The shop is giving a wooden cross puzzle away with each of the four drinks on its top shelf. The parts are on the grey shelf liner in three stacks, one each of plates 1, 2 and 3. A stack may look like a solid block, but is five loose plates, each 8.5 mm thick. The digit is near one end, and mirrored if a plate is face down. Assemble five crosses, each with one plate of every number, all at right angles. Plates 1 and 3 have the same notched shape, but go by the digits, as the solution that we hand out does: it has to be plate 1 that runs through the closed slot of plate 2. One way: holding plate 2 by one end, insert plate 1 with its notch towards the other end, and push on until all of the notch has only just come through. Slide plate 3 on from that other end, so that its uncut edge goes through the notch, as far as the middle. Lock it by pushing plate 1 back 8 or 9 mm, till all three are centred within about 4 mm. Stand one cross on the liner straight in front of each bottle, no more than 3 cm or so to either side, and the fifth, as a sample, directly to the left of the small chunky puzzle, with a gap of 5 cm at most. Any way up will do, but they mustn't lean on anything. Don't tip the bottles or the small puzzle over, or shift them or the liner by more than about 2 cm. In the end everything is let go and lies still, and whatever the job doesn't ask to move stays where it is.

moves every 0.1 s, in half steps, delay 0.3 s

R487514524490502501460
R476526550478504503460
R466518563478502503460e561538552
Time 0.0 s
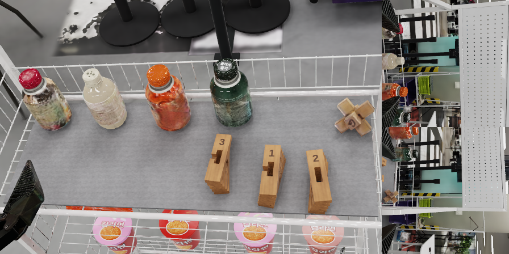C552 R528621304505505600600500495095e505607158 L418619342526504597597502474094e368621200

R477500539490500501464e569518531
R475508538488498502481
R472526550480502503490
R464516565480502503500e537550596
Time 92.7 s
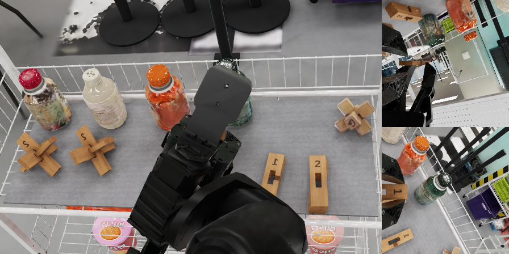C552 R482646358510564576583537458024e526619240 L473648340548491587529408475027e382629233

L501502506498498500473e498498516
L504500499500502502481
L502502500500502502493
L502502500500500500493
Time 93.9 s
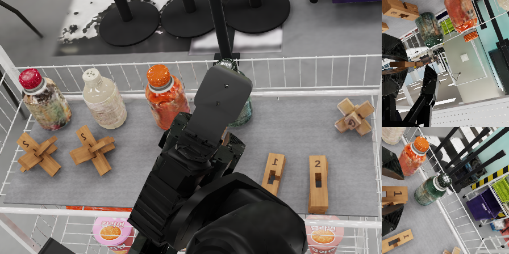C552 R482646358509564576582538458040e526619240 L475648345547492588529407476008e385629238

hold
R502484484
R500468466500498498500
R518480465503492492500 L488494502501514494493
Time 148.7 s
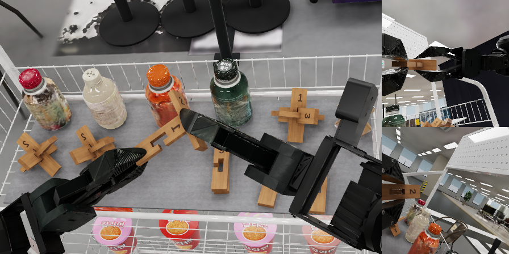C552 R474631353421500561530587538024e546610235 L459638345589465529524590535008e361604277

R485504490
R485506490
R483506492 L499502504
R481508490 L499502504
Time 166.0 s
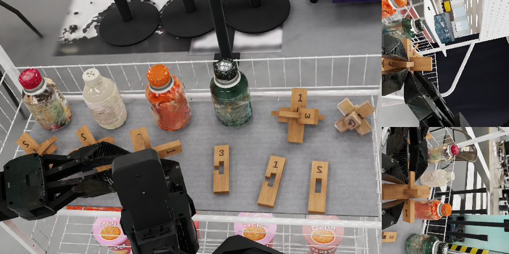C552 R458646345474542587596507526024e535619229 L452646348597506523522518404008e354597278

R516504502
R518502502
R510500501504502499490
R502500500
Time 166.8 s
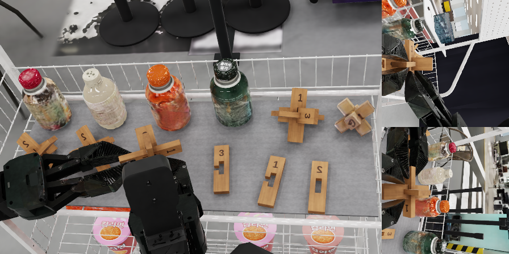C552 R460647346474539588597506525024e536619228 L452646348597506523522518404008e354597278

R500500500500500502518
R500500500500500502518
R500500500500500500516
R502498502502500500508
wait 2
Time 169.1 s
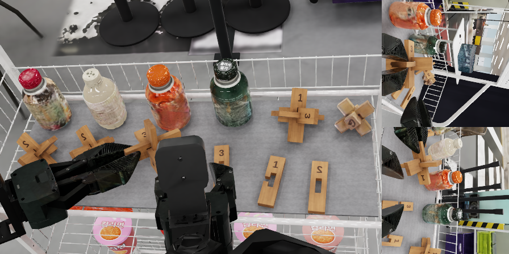C552 R475650345491554584600507506041e536619228 L452651354586520547551480416008e345591276

R544516527488516498500 L506500513471478498493e497502496
R542516525488516498500 L504502516471478498493e502504498
R542516525488516500500 L504502514471478496493
R542516525488516500500 L506504513471478498493
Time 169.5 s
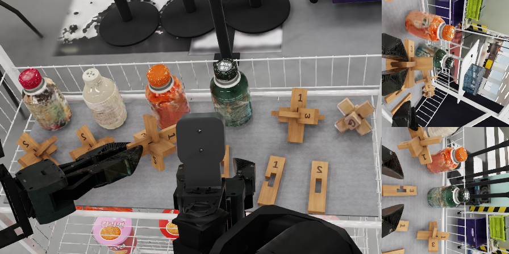C552 R483654349501562579600507494041e532620231 L452653357577531556563462433008e344589276

R546516524488516498500 L506502515471478498493
R541516523488516498500 L506500517471478498493
R541516523488516500500 L504502518471478498493
R537518523490514499500 L506512513480484499493
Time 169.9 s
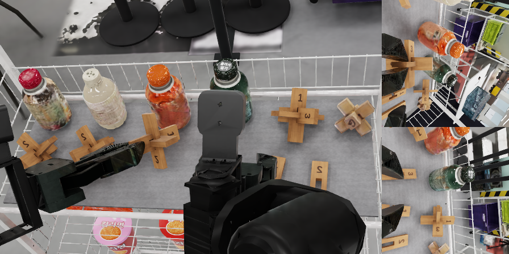C552 R492659353510569572598504482041e528619237 L452655360568543560573448455008e345590277

R535520524490514499500 L504522512486488498493
R522524517494510499500e503486526 L497536506492492499493
R514520514e510486517 L497536504
R509520509498502498500 L496532503
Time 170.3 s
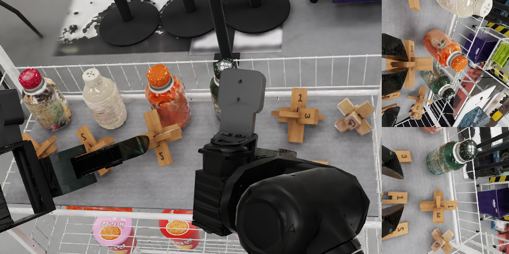C552 R500663357518575564596501472041e526618243 L453657363560553560577441475008e348590279

R505512507 L498522502
R501510508 L498514502
R501510506 L500510500
R499512506 L498510502
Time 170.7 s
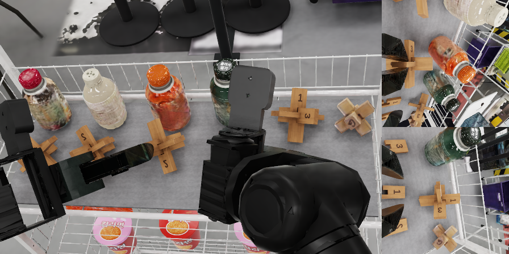C552 R503668359521576561595500468041e526616246 L453663363559554560577440479008e350593279

R499512506e509492509 L498510502
R499512506e511490509 L498508502
R505510505 L500508500
R501504504 L500504500500500500521
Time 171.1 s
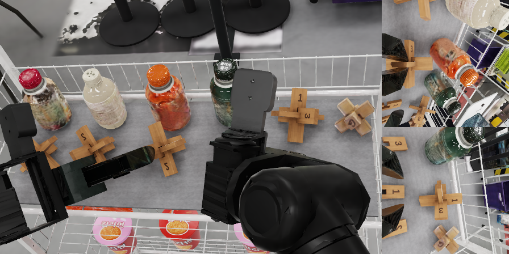C552 R503671360521576561595500468041e526616246 L453666363559554560577440479008e351594279

L500502500500500500521
R501496504 L498500502500500500517
R501496504 L498500502500500500507
R500496502
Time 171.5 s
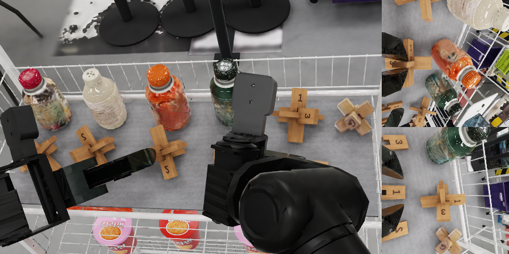C552 R503673360521576561595500468041e527615247 L453667363559554560577440479015e352594279

hold
hold
hold
hold
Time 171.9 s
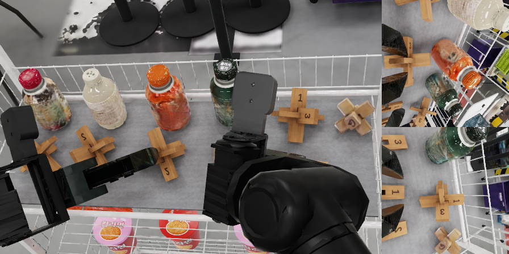C552 R503672361521576561595500468041e527615247 L453667363559554560577440479027e351594278

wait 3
R500520500 L488488487
R500540500 L477474475
R497546496 L480470468502498498500
R497536494 L493472465505496491500
R498518498498500500460 L509482462508494485500
R499510496498500500460 L519488463510492481500
R498504498500500500467 L529492460509490479500
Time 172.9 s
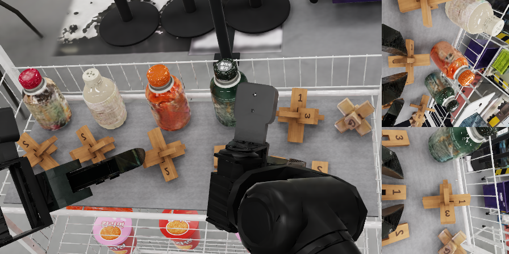C552 R503678361521576562595500468041e526615247 L449662360559552562576439479027e346593276

R498502500500500500476e511492505 L531492462509490477500
R498502498498500500476e511492507 L531494460511490474500
R502502500498500498476 L525494462511488476500
R498478500 L525498462509488479500
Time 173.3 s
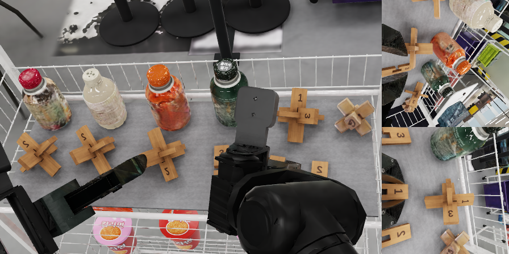C552 R503679361521576562595500468024e526615247 L452658354561538570569431479027e346598270

R498454498 L526496466511488476500
R484434504507502509490 L524496467511488476500
R473432506512504515490 L522498467509488479500
R457442498515508520490 L520494471509490479500
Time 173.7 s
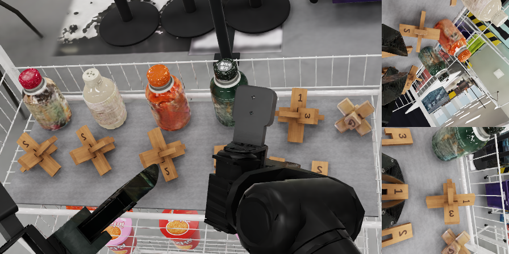C552 R503677360522577560595499467024e527615247 L458655347560521577557421477027e351608264

R447446497517510524490 L520496471510490481500e546544454
R455464494513506521490 L512500480506492487500e535532461
R457464496513506519490 L512502480506492487500
R457462498513508521490e498508486 L510494483508490485500
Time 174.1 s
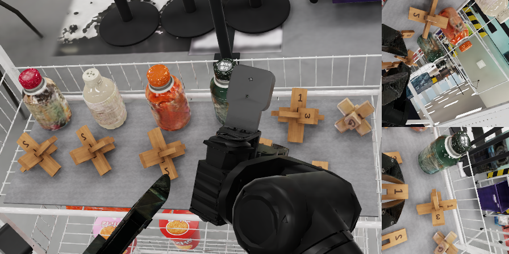C552 R497664361516573566592512464024e527616245 L463652341556504583545415474027e360617258

R453464496513506521490e498506488 L517498476506492485500
R473482495505502509490 L507502489503496494500
R475486495505500507490 L504504501500498498500
R473482497506502511490 L505500509
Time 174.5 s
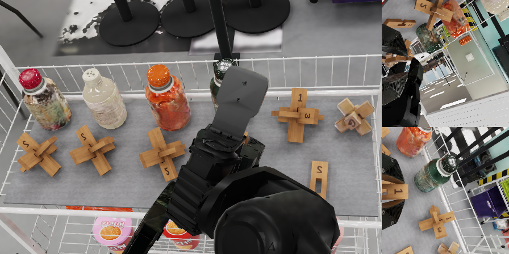C552 R489656361510568573587529461024e525619241 L466651337551493586537412471027e368622251

R473482495506502511490 L511496511502498498500
R479486497505502509490 L507496509
R481488496503502508490e510496503 L505498507
R481490496503502506490e513494506 L505498507502498498500
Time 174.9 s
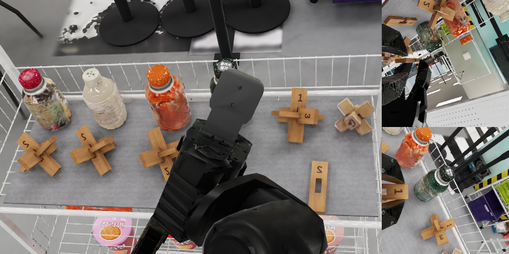C552 R485652361507565576585536461024e524620239 L468651338549492587536411471027e372624250

R484488498503500504490 L507498505
R484490498503500506490 L504500503
R486490498503502506490 L503502506
R487498496 L503498504
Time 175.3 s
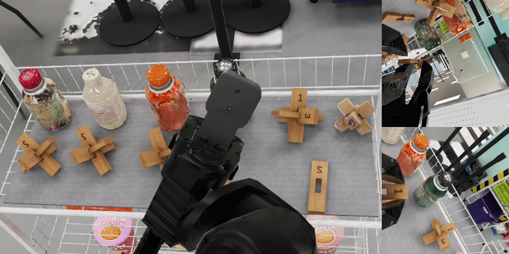C552 R482650360506563578582541461024e525620238 L469650339548490587535411470027e374624250

R492502497
R494502497e511494505
R494502497
R496502499
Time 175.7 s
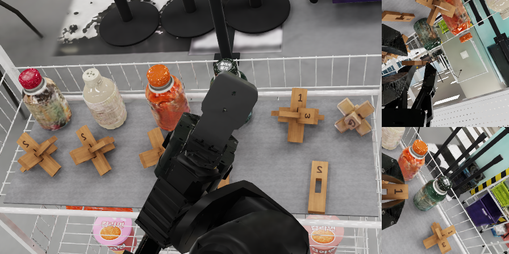C552 R481648360505561579581544461024e524620238 L470650340548490587535411470027e375625250

R496502499
hold
hold
hold
